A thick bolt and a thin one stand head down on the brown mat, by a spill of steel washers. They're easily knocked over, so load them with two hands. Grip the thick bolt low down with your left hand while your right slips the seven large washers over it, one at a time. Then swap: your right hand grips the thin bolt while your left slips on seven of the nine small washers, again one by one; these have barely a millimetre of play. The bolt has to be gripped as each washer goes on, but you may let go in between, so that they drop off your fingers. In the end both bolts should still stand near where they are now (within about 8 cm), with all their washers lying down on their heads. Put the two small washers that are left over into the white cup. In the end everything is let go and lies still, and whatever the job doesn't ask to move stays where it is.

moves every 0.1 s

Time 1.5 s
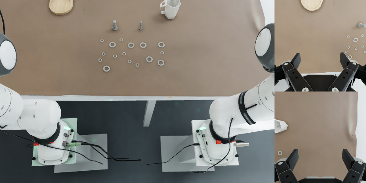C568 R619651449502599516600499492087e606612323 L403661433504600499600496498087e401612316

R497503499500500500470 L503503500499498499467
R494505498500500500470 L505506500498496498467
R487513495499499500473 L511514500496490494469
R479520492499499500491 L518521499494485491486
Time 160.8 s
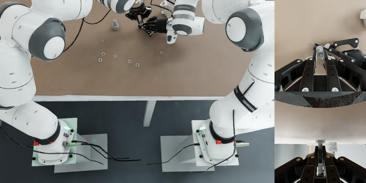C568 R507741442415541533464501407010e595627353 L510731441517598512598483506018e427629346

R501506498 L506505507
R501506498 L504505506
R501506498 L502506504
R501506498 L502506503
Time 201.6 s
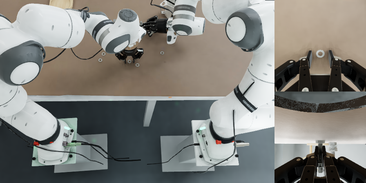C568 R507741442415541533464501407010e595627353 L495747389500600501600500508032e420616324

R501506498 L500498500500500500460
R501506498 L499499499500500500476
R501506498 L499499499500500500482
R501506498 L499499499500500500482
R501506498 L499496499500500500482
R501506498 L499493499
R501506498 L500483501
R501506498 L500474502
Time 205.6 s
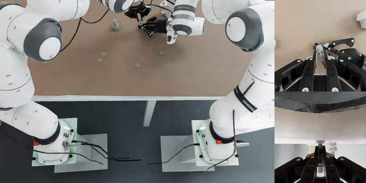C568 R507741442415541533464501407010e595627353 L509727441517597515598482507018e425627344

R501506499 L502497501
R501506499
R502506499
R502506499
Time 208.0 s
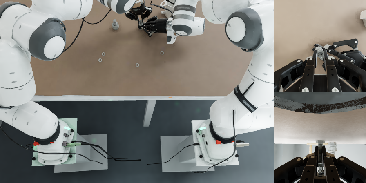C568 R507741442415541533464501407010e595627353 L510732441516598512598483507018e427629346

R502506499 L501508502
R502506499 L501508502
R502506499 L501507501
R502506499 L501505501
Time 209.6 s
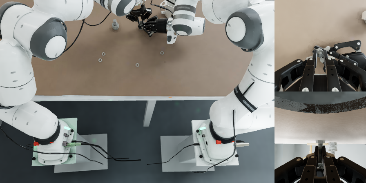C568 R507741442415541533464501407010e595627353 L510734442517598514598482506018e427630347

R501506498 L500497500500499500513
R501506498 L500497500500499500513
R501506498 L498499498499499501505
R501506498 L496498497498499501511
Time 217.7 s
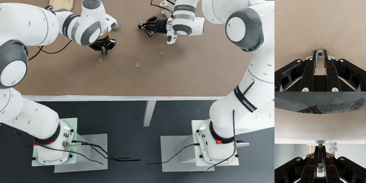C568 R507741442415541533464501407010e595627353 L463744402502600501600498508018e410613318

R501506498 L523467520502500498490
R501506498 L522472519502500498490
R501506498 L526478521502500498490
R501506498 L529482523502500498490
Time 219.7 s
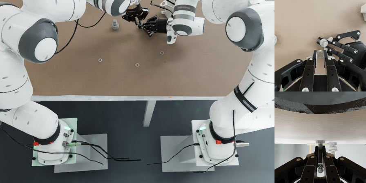C568 R507742442415541533464501407010e595627353 L507729437521597512598478505018e423625342

R501506498 L503488511502498504490
R501506498 L502488510502498504490
R501506498 L500488509502498505490
R501506498 L500488509502497505490
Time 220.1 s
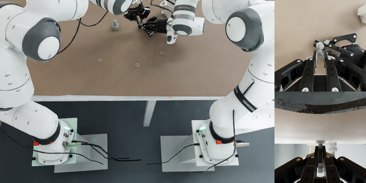C568 R507742442415541533464501407010e595627353 L509730439521597512597478505018e424626344

R501506498 L501488509502497505490
R501506498 L500488509503498504490
R501506498 L498488508503498504490
R501506498 L495488506503498505490
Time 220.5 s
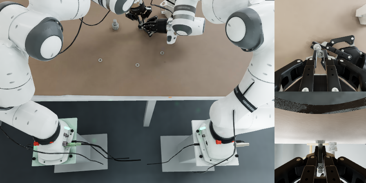C568 R507742442415541533464501407010e595627353 L511730440521597512597478505018e425628346

R501506498 L494487505503498505490
R501506498 L494486505503498505490
R501506498 L494486505503497504490
R501506498 L494487503502498504490
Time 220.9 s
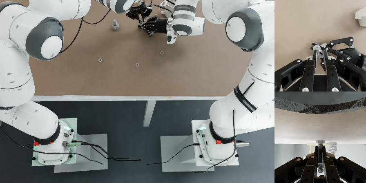C568 R507742442415541533464501407010e595627353 L511729441519597513598480505018e425628346

R501506498 L494490501501498503490
R501506498 L494493500
R501506498 L495496498
R501506498 L496498498
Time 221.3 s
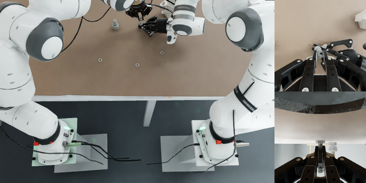C568 R507742442415541533464501407010e595627353 L510727442517598514598482507018e426628345

R501506498 L497499497
R501506498 L498500497
R501506498 L498501497
R501506498 L498502497
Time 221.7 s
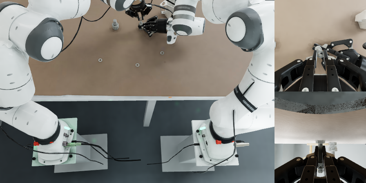C568 R507742442415541533464501407010e595627353 L510727442517598514598482507018e425627345

R501506498 L498501497
R501506498 L499500499
R501506498
R501506498
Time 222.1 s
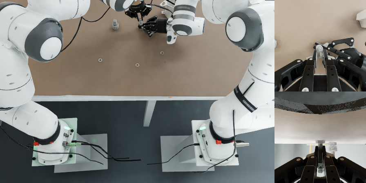C568 R507742442415541533464501407010e595627353 L509727441516598514598483507018e425627345

R501506498
R501506498
R501506498
R501506498 L502504502
R501506498 L503506503
R501506498 L503509504
R501506498 L504510504
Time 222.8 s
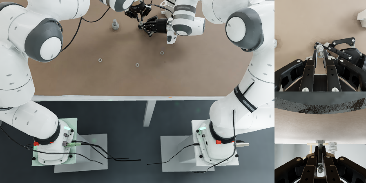C568 R507742442415541533464501407010e595627353 L509727441516598514598483507018e425627344

R501506498 L504512505
R501506498 L505513505
R501506498 L506513505
R501506498 L506512506
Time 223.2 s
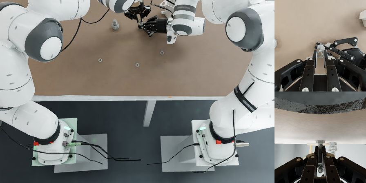C568 R507742442415541533464501407010e595627353 L508729440516598514598483507018e425627345

R501506498 L507512507
R501506499 L508511507
R501506499 L509511508
R501506499 L509510509
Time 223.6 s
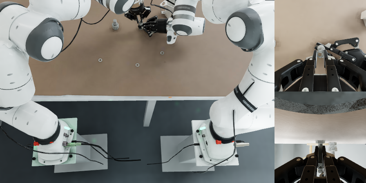C568 R507742442415541533464501407010e595627353 L508730440516598514598483507018e426628345

R501506499 L510510509
R501506499 L511510510
R501506499 L509510509
R501506499 L507510507
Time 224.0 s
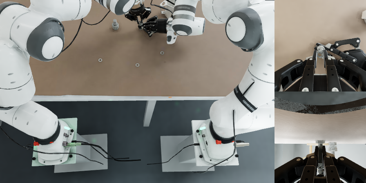C568 R507742442415541533464501407010e595627353 L509732440516598514598483507018e426628346

R501506499 L507509508
R501506499 L507509507
R501506499 L507509507
R501506499 L507509507
R501506499 L507509507
R501506499 L507509507
R501506499 L506509506
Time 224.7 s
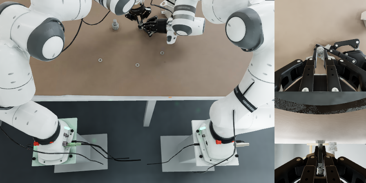C568 R507742442415541533464501407010e595627353 L509732441517598514598482507018e426628346

R501506499 L506509505
R501506499 L504509504
R501506499 L503508502
R501506499 L502503502
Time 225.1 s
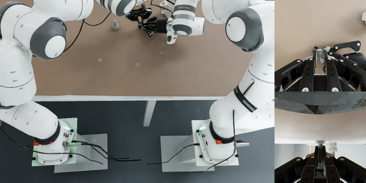C568 R507742442415541533464501407010e595627353 L510734442517598514598482507018e427630347

R501506498 L501498501
R501506498 L501498501
R501506498 L501498501
R501506498 L501498501
R501506498 L501498501
R501506498 L501498501
R501506498 L501498501
R501506498 L501498501
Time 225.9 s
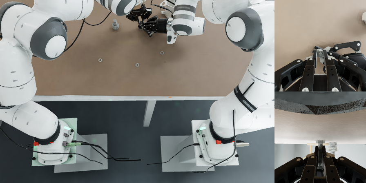C568 R507742442415541533464501407010e595627353 L510734442516598514598483507018e427630348

R501506498 L501498501
R501506498 L501498501
R501506498 L501498501501500499514
R501506498 L501498501501500499513
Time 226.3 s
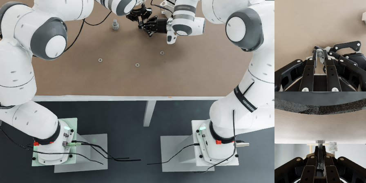C568 R507742442415541533464501407010e595627353 L510734442516598514598482507022e427630348

R501506498 L501498501501500499513
R501506498 L500498500500500500505
R501506498 L498496497500501500511
R501506498 L497492496500501500511
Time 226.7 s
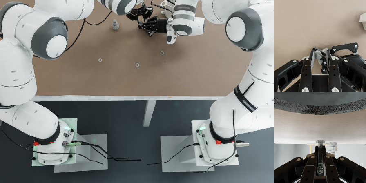C568 R507742442415541533464501407010e595627353 L511734443517597515598482507036e427630348

R501506498 L497481496500501500511
R501506498 L497471496
R501506498 L487467485498501502500
R501506498 L476467474497501503500
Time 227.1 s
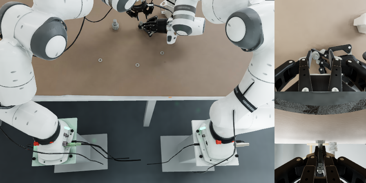C568 R507742442415541533464501407010e595627353 L512729445517597516598481507042e427629347

R501506498 L466477462496501504500
R501506498 L458488454495501504500
R501506498 L454498451495501504500
R501506498 L450503449494500503500
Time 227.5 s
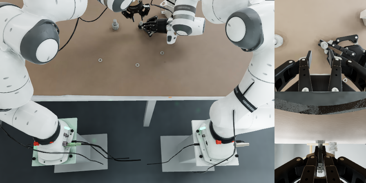C568 R507742442415541533464501407010e595627353 L504725438513598514599486507042e423624341

R501506498 L450504448494500503500
R501506498 L452504449495501502500
R501506498 L453503449495502502500
R501506498 L453503449496502502500
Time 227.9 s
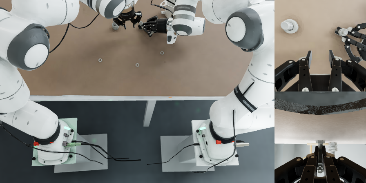C568 R507742442415541533464501407010e595627353 L494728427509599510599490509042e419619334

R501506498 L454503451496502502500
R501506498 L454504450496502501500
R501506498 L453504450496502501500
R501506498 L454504452497502501500
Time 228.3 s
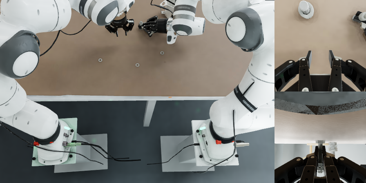C568 R507742442415541533464501407010e595627353 L484730417506600507599494509042e415616326

R501506498 L454504452497502501500
R501506498 L454505451497502501500
R501506498 L455505453497501501500
R501506498 L454505452497501501500
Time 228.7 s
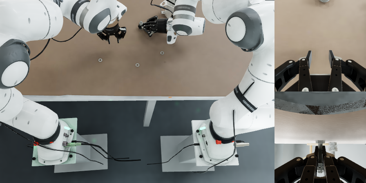C568 R507742442415541533464501407010e595627353 L474732408502600504600497509042e411613318

R501506498 L453505452497501501500
R501506498 L457504455497502500500
R501506498 L459506457497501500500
R501506498 L461508459497501501500
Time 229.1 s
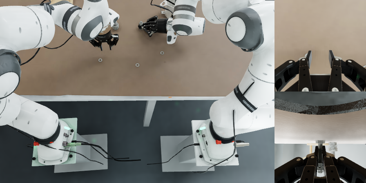C568 R507742442415541533464501407010e595627353 L464734399500600502600500509042e408612310

R501506498 L468514465
R501506498 L474518471
R501506498 L480521478
R501506498 L484521483
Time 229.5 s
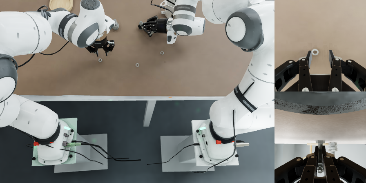C568 R507742442415541533464501407010e595627353 L460739394498600501600502509042e406611308

R501506498 L487517486
R501506498 L489516488
R501506498 L490515490
R501506498 L491513491
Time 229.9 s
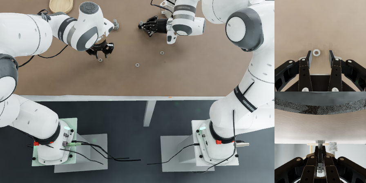C568 R507742442415541533464501407010e595627353 L459742393499600501600501509042e407611308

R501506498 L491514491
R501506498 L491515491
R501506498 L491514491
R501506498 L491514491
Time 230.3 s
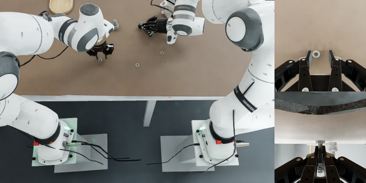C568 R507742442415541533464501407010e595627353 L459744393499600501600501509042e407611310

R501506498 L491512491
R501506498 L491511491
R501506498 L490510491
R501506498 L490510491
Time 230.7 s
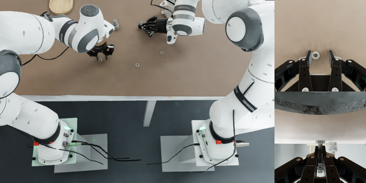C568 R507742442415541533464501407010e595627353 L459745393499600501600501509042e408612311

R501506498 L490509491
R501506498 L490508491
R501506498 L490507491
R501506498 L490506491
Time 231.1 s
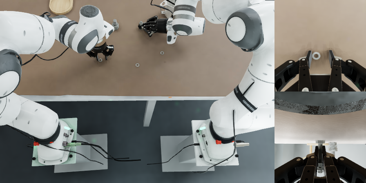C568 R507742442415541533464501407010e595627353 L458747392499600500600501509042e408612311

R501506498 L492505492
R501506498 L500500500500500500500
R501506498
R501506498
R501506498
R501506498 L500497500
R501506498 L500494500
R501506498 L498486498
R501506498 L497478496
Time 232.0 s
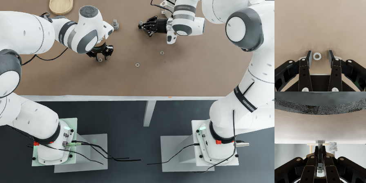C568 R507742442415541533464501407010e595627353 L458746393499600501600500508042e408612311

R501506498 L495482492499501500500
R501506498 L493488489
R501506498 L493492489
R501506498 L493498489
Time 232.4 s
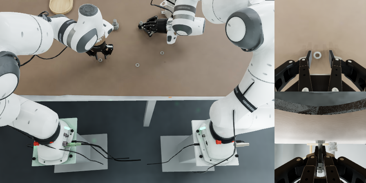C568 R507742442415541533464501407010e595627353 L458745393499600501600501508042e407611310

R501506498 L494501489
R501506498 L494502490
R501506498 L495503492
R501506498 L496503493
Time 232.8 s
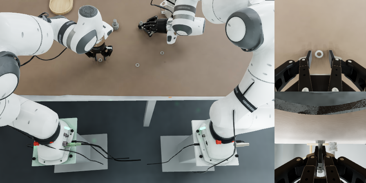C568 R507742442415541533464501407010e595627353 L457746391499600500600501508042e407611310

R501506498 L497503495
R501506498 L498503496
R501506498 L498503496
R501506498 L499503496
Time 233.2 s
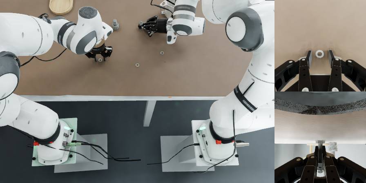C568 R507742442415541533464501407010e595627353 L457746391499600500600501508042e407611310

R501506498 L499504497
R501506498 L499503497
R501506498 L499503497
R501506498 L499502497
R501506498 L499502497
R501506498 L499502497
R501506498 L499502497
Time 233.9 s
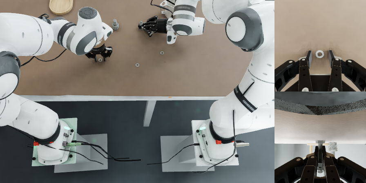C568 R507742442415541533464501407010e595627353 L457747391499600500600501508042e407611310

R501506498 L499502497
R501506498 L499502497
R501506498 L499502497
R501506498 L499502497
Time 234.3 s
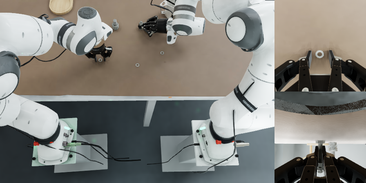C568 R507742442415541533464501407010e595627353 L457747391499600500600501507042e407611310

R501506498 L499502497
R501506498 L499502497
R501506498 L499502497
R501506498 L499501497
R501506498 L499500497
R501506498 L499499497499500499460
R501506498 L499499497499500499460
R501506498 L498499497500500500460
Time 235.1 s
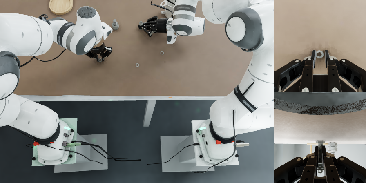C568 R507742442415541533464501407010e595627353 L457746391500600500600500507021e407611310

R501506498 L498499496499500500476
R501506498 L497496495499500500481
R501506498 L497495495499499500481
R501506498 L497492495500499501481
